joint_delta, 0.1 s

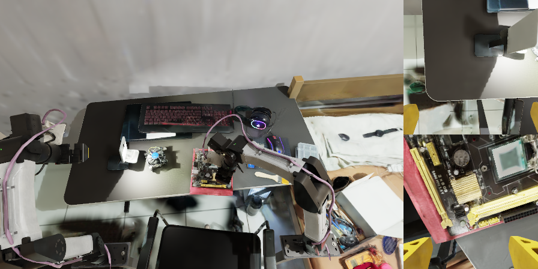R joints 47 114 93 -59 0 -20, 284 -96 95, 11 12 -99, 92 -40 5, 66. L joints 14 78 97 -83 5 11, 277 452 307, 46 2 -89, 3 -100 -1, 94. Camera -115 -6 972, 56 0 -83, -4 -100 -3

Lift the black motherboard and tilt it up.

R531547547486491452501 L500500500500500500501
